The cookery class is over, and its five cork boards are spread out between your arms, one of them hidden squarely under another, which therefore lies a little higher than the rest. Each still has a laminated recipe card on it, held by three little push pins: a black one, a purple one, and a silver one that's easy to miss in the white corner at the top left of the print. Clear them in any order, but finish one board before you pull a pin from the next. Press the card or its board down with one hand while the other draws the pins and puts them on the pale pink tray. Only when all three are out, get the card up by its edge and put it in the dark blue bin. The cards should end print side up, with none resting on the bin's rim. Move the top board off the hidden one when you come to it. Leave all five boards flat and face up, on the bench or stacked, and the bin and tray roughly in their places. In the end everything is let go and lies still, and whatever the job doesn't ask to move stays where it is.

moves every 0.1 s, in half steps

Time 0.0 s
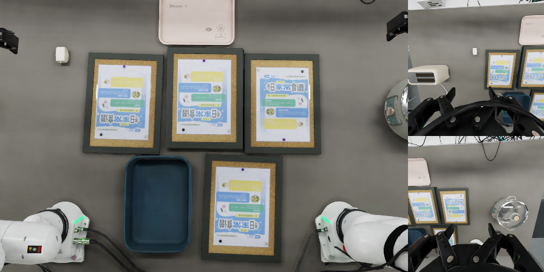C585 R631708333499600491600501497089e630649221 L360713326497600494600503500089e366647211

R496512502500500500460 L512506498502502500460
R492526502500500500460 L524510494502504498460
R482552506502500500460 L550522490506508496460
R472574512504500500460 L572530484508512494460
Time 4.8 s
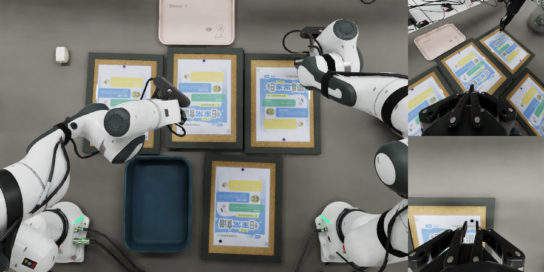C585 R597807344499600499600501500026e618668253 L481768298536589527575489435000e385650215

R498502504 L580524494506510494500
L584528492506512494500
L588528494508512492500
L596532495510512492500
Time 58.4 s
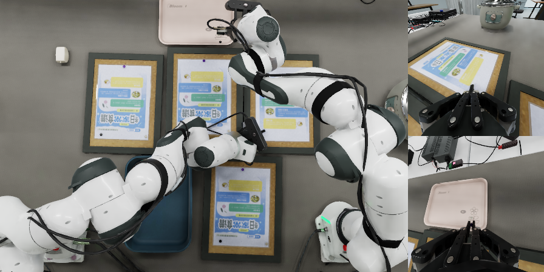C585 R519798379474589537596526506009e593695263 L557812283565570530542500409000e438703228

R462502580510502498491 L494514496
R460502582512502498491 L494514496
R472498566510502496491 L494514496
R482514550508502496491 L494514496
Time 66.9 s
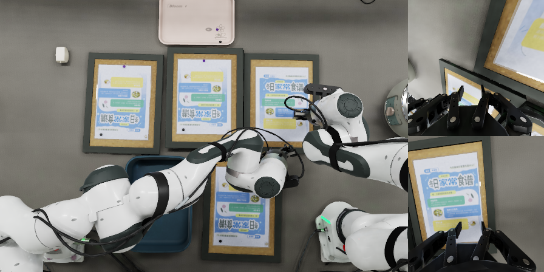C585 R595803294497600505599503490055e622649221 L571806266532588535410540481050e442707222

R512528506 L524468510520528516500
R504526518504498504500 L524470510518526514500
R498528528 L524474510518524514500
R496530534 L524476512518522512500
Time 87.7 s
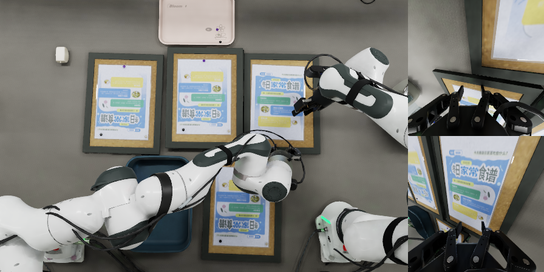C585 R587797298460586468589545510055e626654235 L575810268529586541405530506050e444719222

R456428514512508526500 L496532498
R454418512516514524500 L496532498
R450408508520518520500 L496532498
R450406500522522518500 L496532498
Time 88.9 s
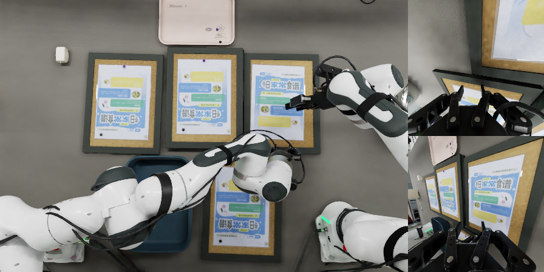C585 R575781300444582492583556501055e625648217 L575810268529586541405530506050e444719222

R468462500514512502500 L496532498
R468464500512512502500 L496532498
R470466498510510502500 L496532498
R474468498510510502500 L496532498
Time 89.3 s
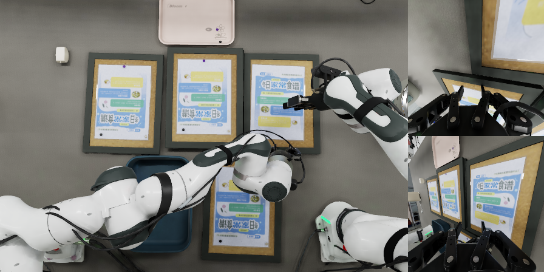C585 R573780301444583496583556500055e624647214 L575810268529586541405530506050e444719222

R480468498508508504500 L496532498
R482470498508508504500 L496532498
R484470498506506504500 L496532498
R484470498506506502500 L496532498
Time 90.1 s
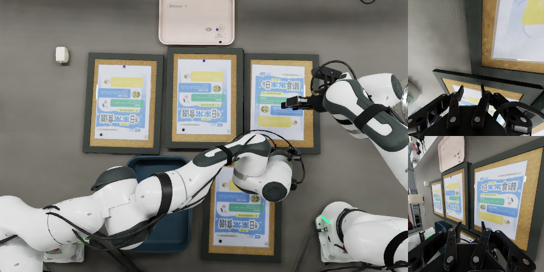C585 R571775300443582501582557500055e624646209 L575810268529586541405530506050e444719222

L496532498
R500506504 L496532498
R500506506 L496532498
R498506506 L496532498
R498506506 L496532498
R498506506 L496532498
R498506506 L496532498
R498506506 L496532498
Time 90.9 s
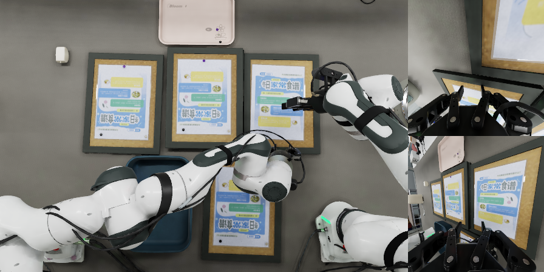C585 R571775300443582501582557500055e624646208 L575810268529586541405530506050e444719222

R498504506 L496532498
R498502506 L496532498
R498500506 L496532498
R500498506 L496532498
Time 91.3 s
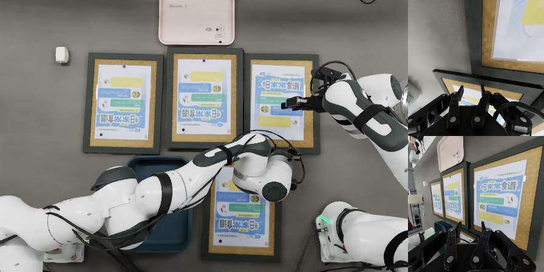C585 R571776300443582501582557499055e624646209 L575810268529586541405530506050e444719222

L496532498
L496532498
L496532498
L496532498
L496532498
L496532498
L496532498
L496532498
L496532498
L496532498
R508508496500500496500 L496520498
R514516496500502492500 L496508498
R536540494500504478500 L498484498
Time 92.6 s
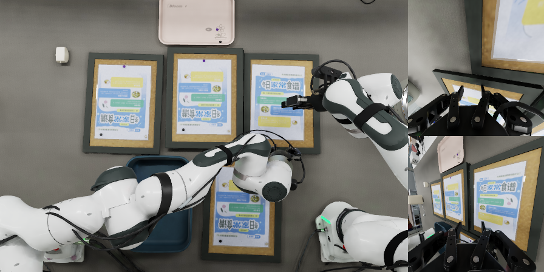C585 R571776301444583501583556499055e624647210 L575810268529586541405530506050e444719222

R556562492500506466500 L498460498
R544554490500506470500 L498460498
R544560488500506468500 L504448496492504496500
R550566490500506464500 L510438494486506492500
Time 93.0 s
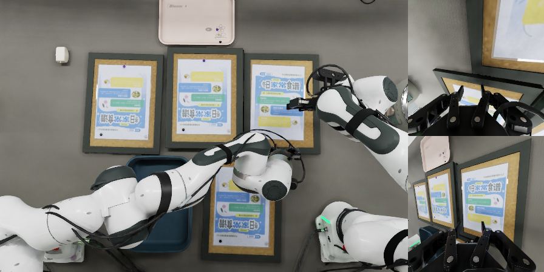C585 R579784301457590503590543497055e623647212 L576809268530587540405531505050e444718223

R550562492502506464500 L512434492484508490500
R552568490502508462500 L516442492478512486500
R556572490502508460500 L518452488474514482500
R550564490502508464500 L516462484474514484500
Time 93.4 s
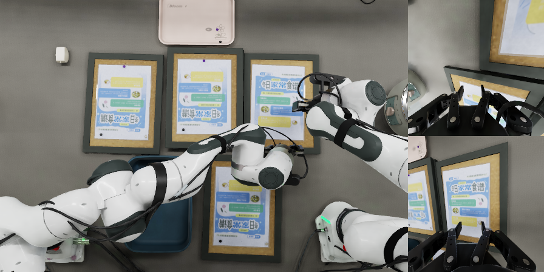C585 R588793300476597504597524494055e623648216 L579805269538588529408539504050e442717227

R546564490502506470500 L514478484476514484500
R540562492502506474500 L514488482480514486500
R536554494502506478500 L516496478484512488500
R528550496502504482500 L514502478490510492500
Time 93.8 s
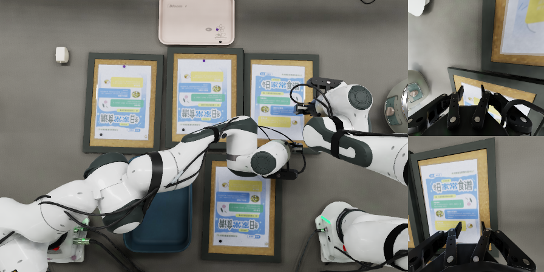C585 R594801299490599505599511492055e623650223 L580806269544588519411545503050e440718232

R520544496502504488500 L514502480494508494500
R512538498502502492500 L514498482496508496500
R506532496502502494500 L514492484498506496500
R500522498 L516484488498506496500
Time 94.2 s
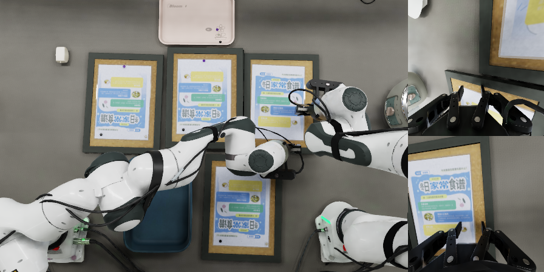C585 R597807299494600505599506491055e623651228 L579809268545588517411545503050e440719232

R498520498 L514482490500506496500
R496520500 L514482490500506496500
R496520500 L514482490500506496500
R496524500504500498500 L514482490500506496500
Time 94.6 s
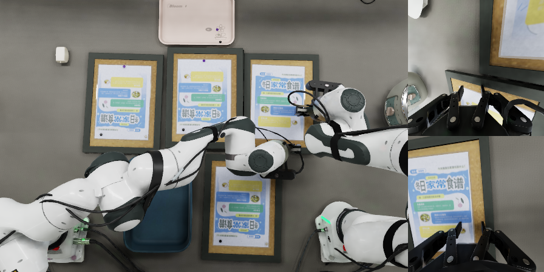C585 R597809299495600505599506490055e623652230 L580809268545588516411546503050e440720232

R494520500 L514482490500506496500
R494514500 L512482492
R492508500 L510486496
R494504500 L506488498
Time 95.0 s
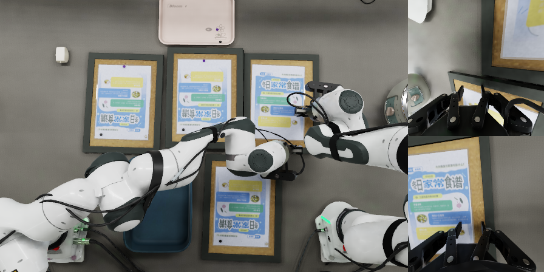C585 R597811299495600506599505490055e623653232 L581808267547587515412547505050e440720232

R494502502 L502492500
R494502502 L500496500
R494502500
R496504498
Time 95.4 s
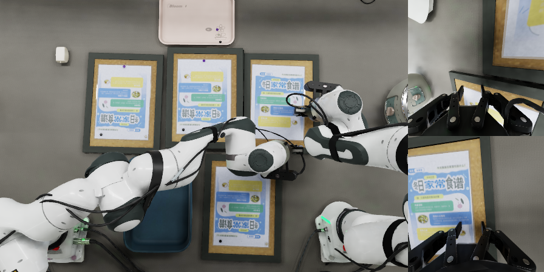C585 R597811299496600507599505490055e622653232 L581807267548587515412547505050e440720232

R498504498
hold
hold
hold
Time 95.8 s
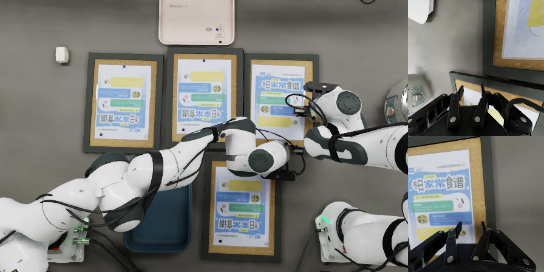C585 R596811299496600507599505490055e622653232 L581807267548587515412547505050e440720232

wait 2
R498498498
R496498496 L498500502
R492500494 L498502502
R488502494
R484502492 L498504502
R482504490
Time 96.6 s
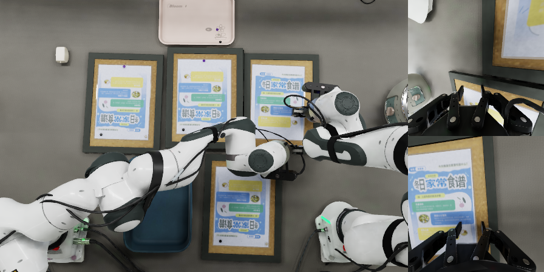C585 R595811299496600507599505490055e622654232 L581807267547587515412547505050e440720232

R482504490498500498500 L500504500
R484506490 L500506500
R488506492 L500508500
R492506494 L500510500
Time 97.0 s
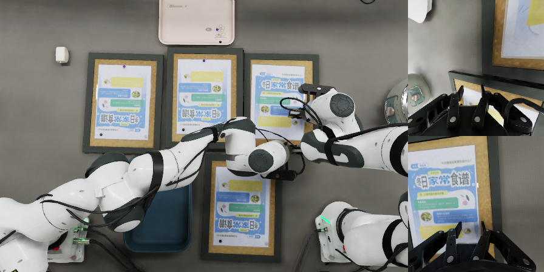C585 R592812297496600507599504491055e621654232 L581808267547587515412547505050e440720232

R496508496 L500512500
R498508500 L502512500
R500508500 L502514500
R500508502 L502514498
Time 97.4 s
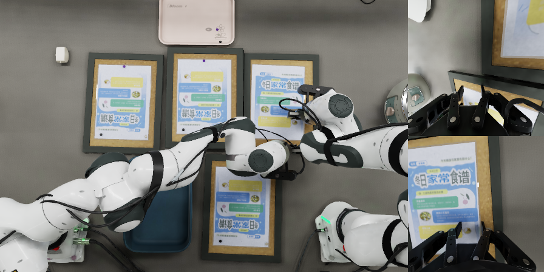C585 R592813297497600506599504491055e620654233 L581808267547587516412547505050e440720232

R500508502 L502514498
R498506502 L502516498
R498506502 L502516500
R498504504 L502516500500498500500
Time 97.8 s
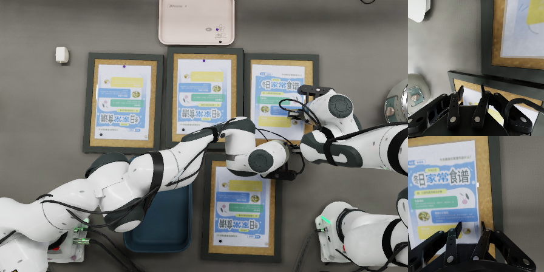C585 R592813296497600506599504490055e620654233 L581808267547587516412547505050e440720232

R498504504 L502516500
R498502504 L504516498
R498502504 L504514498
R498502504 L504514498
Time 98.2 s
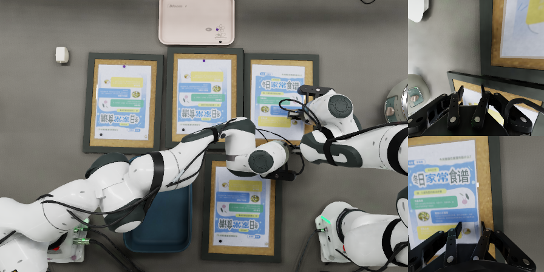C585 R592814296497600506599504490055e620654234 L581809267547587516412546506050e440720232

R498502504 L504512500
R498502504 L504508502
L504508500
L502508500
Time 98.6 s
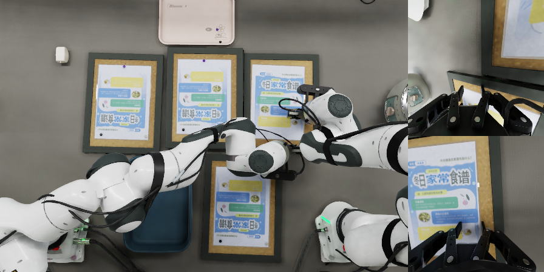C585 R592814297496600506599504490055e620655234 L581809267547587516412547505050e440721232

L500508498
L498508498
L496508498
L496508498
L496508498
L496508498
L496508498
L496508498
R498502498 L496510498
R496502498 L496514498
R494502498 L496516498
R492502500 L496518498
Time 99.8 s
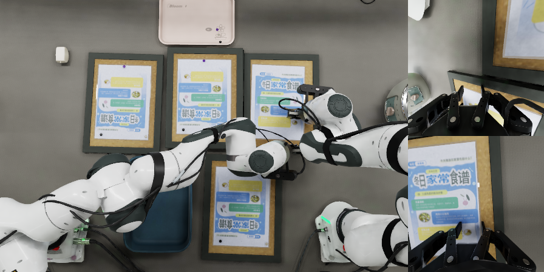C585 R592814297497600506599504490055e620655234 L582809268547587516412547505050e440722231

R490502500 L496522498
R490502502 L496524498
R492502504 L496528498
R494502506 L494528498
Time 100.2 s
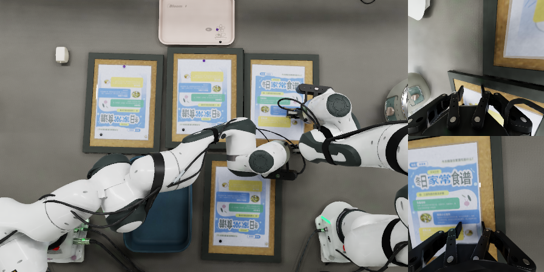C585 R591814298496600507599504490055e619655234 L582809268548586517412548505050e440722231

R496504506 L494530496
R494504506 L492530496
R494504506 L492530496
R492502506 L492530496
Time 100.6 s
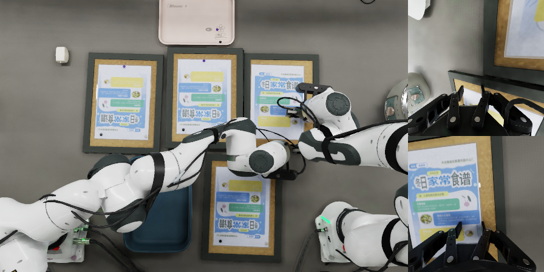C585 R590814299496600507599504490055e619655235 L582809268548586517412548504050e441722231

R492502506 L492530496
R492502504 L492530496
R492502504 L490530496
R492502502 L490530496
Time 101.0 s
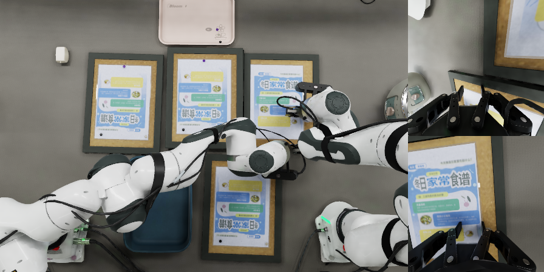C585 R590814299497600506599504490055e619655235 L582809268548586517412548504050e441723231

R492502502 L490530496
R492502502 L490530496
R492502502 L490530496
R492502502 L490530496
R492502502 L490530496
R492502502 L490530496
R492502502 L490530496
R492502502 L490530496
R492502502 L490530496
R492502502 L490530496
R492502502 L490530496
R492502502 L490530496
R490502500 L490530496
R490502498 L490530496
R490500498 L490530496
R488498498 L490530496
R488494498 L490530496
R486490498 L490530496
R484486498 L490530496
R484480498 L490530496
R482474498 L490530496
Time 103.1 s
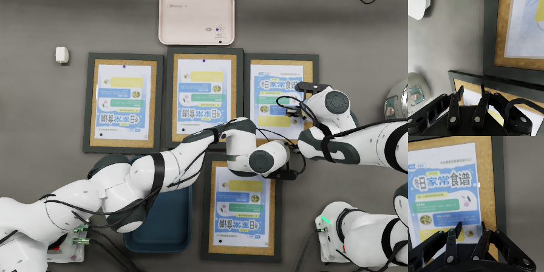C585 R590814299497600506599504490055e619655235 L582809268548586517412548504050e441723231

R480468498498500502500 L490530496
R478462498494500506500 L490530496
R476456498492500510500 L490530496
R474450498488498514500 L490530496
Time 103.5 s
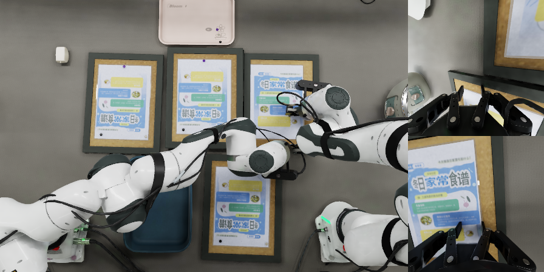C585 R590813299496600502599504489055e620655235 L582809268548586517412548504050e441723231

R472444498486496518500 L490530496
R470442498486496520500 L490530496
R468442498484496524500 L490530496
R466444498484494524500 L490530496
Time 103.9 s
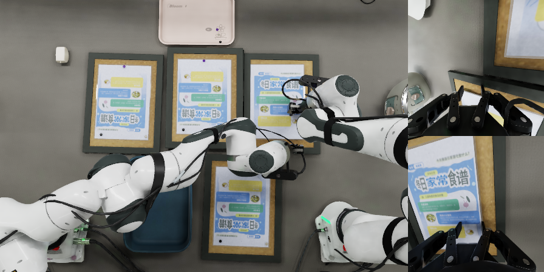C585 R590810299489599492599510488055e622655235 L582809268548586517412548504050e441723231

R464446496484494526500 L490530496
R464448496486492528500 L490530496
R462450496486492528500 L490530496
R460452496488488528500 L490530496
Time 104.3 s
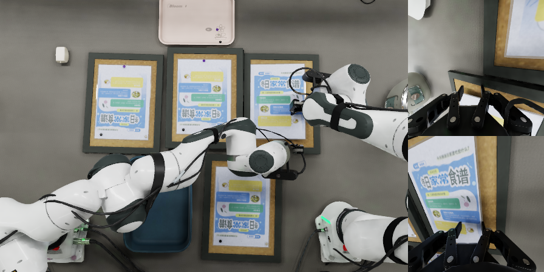C585 R590806299479596483598519489055e625655235 L582809268548586517412548504050e441723231

R460454494488484528500 L490530496
R458456494490480530500 L490530496
R458458494492476530500 L490530496
R458460492496476530500 L490530496
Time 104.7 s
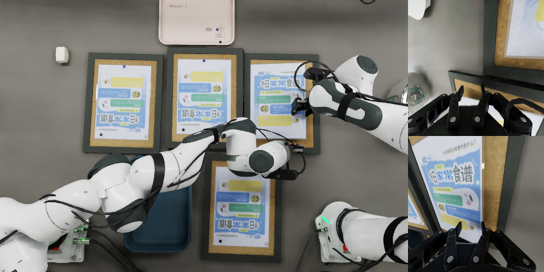C585 R589803298473593476596526495055e626655235 L582809268548586517412548504050e441723231

R458462492498474530500 L490530496
R458462494500476530500 L490530496
R456458494500478532500 L490530496
R454454494500482532500 L490530496
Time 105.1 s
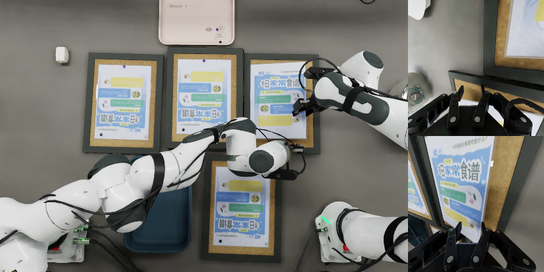C585 R589800297467590470593536507055e628655235 L582809268548586517412548504050e441723231

R452448496500486532500 L490530496
R450440498504492532500 L490530496
R448432498506498532500 L490530496
R450424498510504530500 L490530496
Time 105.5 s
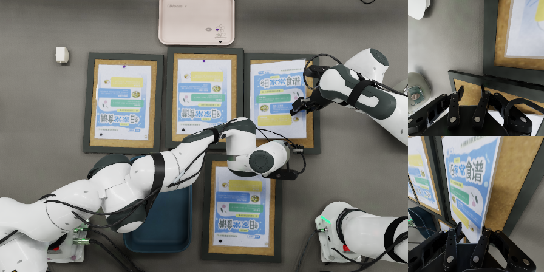C585 R584796298458585469588547509055e629654234 L582809268548586517412548504050e441723231

R458416498514510526500 L490530496
R460408498520516522500 L490530496
R462406492524522518500 L490530496
R462410486526524512500 L490530496
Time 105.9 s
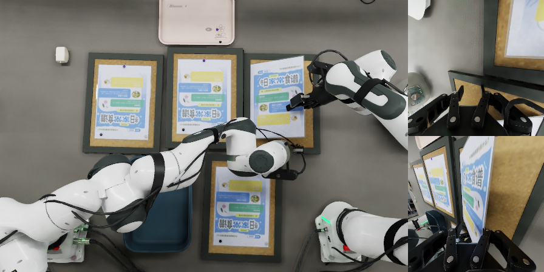C585 R579789300448582476584555504055e628652230 L582809268548586517412548504050e441723231

R464418484530526508500 L490530496
R466430482528524504500 L490530496
R468442482528522500500 L490530496
R474456484524516498500 L490530496
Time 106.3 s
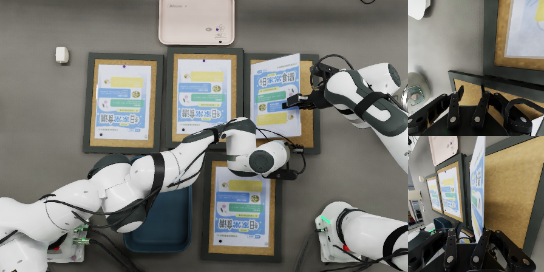C585 R572780300443582492582557498055e624648217 L582809268548586517412548504050e441723231

R480464486520512498500 L490530496
R488472488514508500500 L490530496
R494476490510506500500 L490530496
R500480492508506502500 L490530496
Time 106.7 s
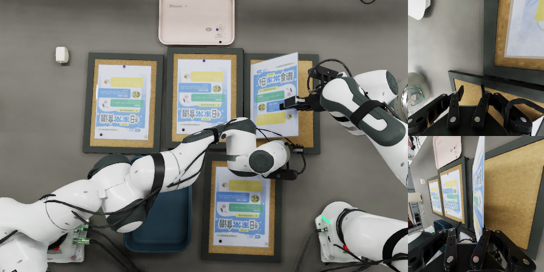C585 R570778300443582496583556498055e623647212 L582809268548586517412548504050e441723231

R500480492508506502500 L490530496
R500480492508504502500 L490530496
R500480492508504500500 L490530496
R502480494510502500500 L490530496
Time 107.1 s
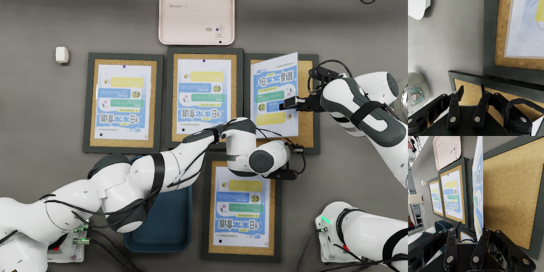C585 R569778299443582498582557497055e623647211 L582809268548586517412548504050e441723231

R502482496510500500500 L490530496
R504484498508500500500 L490530496
R504490500 L490530496
R504496502 L490530496
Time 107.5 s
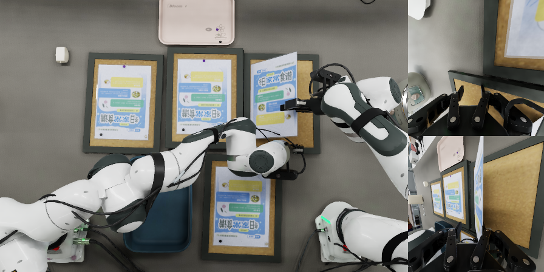C585 R570775298443582501582557499055e622646206 L582809268548586517412548504050e441723231

R502502504 L490530496
R498504504 L490530496
R496504504 L490530496
R494504504 L490530496
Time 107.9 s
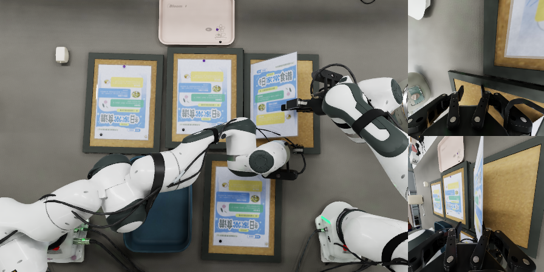C585 R570775298443582502582557499055e622646206 L582809268548586517412548504050e441723231

R494504502 L490530496
R494504504 L490530496
R496504504 L490530496
R496504504 L490530496
R496504504 L490530496
R496502504 L490530496
R496500506 L490530496
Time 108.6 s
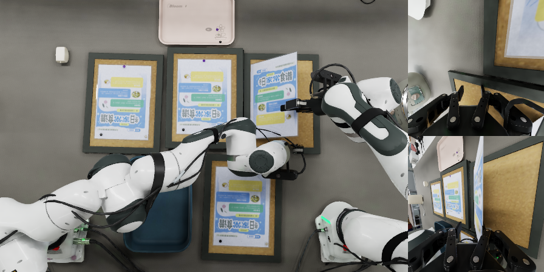C585 R570776298443582501582557499055e622646207 L582809268548586517412548504050e441723231

R498498506 L490530496
L490530496
L490530496
L490530496
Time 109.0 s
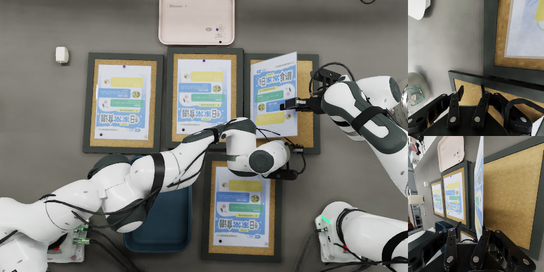C585 R570776299443582501582557499055e622646207 L582809268548586517412548504050e440722231

L490530496
L490530496
L490530496
L490530496
L490530496
L490530496
L490530496
L490530496
L490530496
L490530496
L490530496
L490530496
L490530496
L490530496
L490530496
L490530496
L490516496
L490504496
L480482492
L468460488
L452440484496498504500
L436418482496496504500
L418402488492488504500
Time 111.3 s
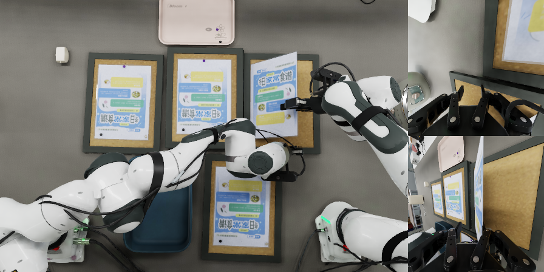C585 R570776299443582501582557499055e622646207 L580806266547587515412548501050e439716232

L402396489488480504500
L396404491488478506500
L382422487486476506476
L372440483484472506476
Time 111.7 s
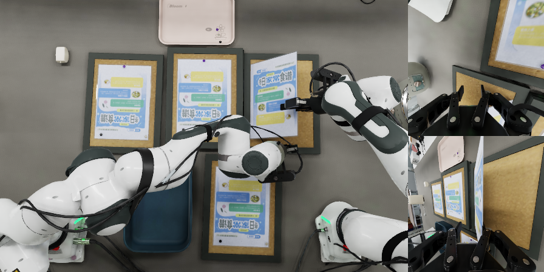C585 R570776299443582501582557499055e622646207 L571796266544588516412546487043e434700234

L366454479482472506476
R500500498500498498460 L360464479482470504491
R500500498500498498460 L358468483484470504500
R500500498500500500460 L354468483484470504500
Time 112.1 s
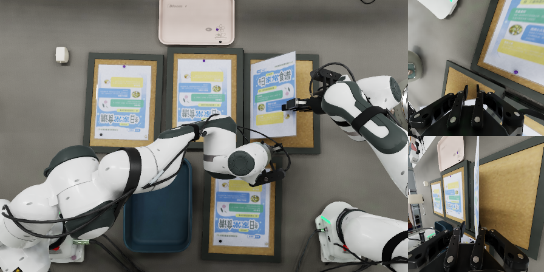C585 R570776299443582501582557499028e622646207 L558794263541590513415543469026e427687234

R500498500500500500464 L382468487490478504500
R500490500500500500480 L382468489492478504500
R500480500500500500486 L380468491492474504500
R500472500 L372470491490470502500
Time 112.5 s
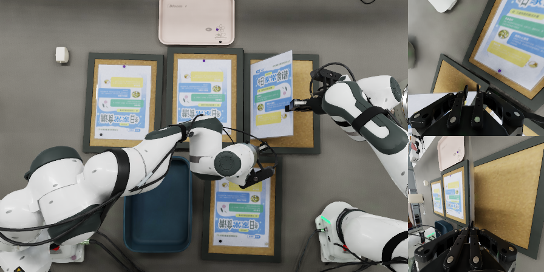C585 R570775298443582500582557500002e622646207 L545794262537592513419539456026e421679233

R498474502 L390470493492478502500
R498454502 L384470497494476502500
R496438500 L380470501492472502500
R496422500 L370470501492468502500
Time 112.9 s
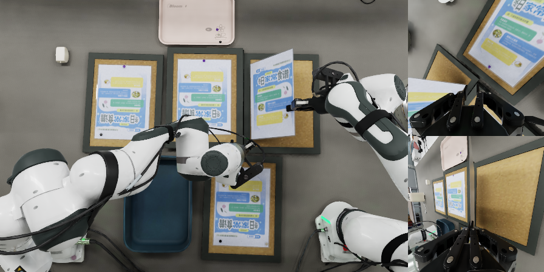C585 R570770298443582499582557501002e621646202 L534794263534593512425535443026e416672232

R496434504 L390470499494476502500
R488430496 L386468501496476502500
R478430488 L382468501496474502500
R470424480 L370470501494468502500
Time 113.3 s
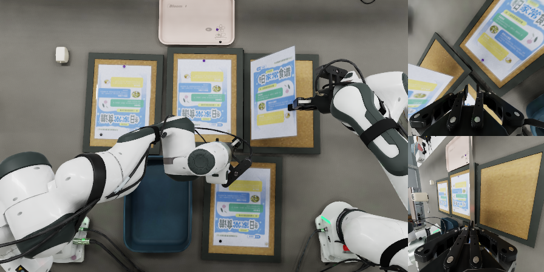C585 R568760296442582500582557501002e620646194 L522794263531594512433531432026e411667230

R476440486 L390472501496476502500
R466446476 L386472503496476502500
R454454464 L384472503496474502500
R442458452 L376472505496470502500
